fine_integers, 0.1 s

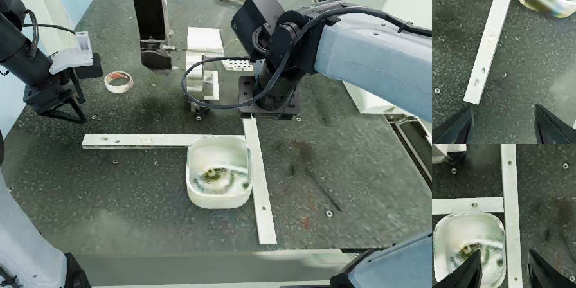R 316 -92 185, 43 -1 -90, -4 -100 -1, 45. L 330 264 187, 9 -36 -93, -95 -30 2, 60. Camera -66 21 553, 63 -5 -77, -3 -100 4
31643,-9200,18547,30608,-659,6954,4507,33020,26363,18652,23182,-16944,4273,6022

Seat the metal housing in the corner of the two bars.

31398,-9202,17913,30602,-216,6444,4462,33004,26355,18649,23180,-16936,4260,6048
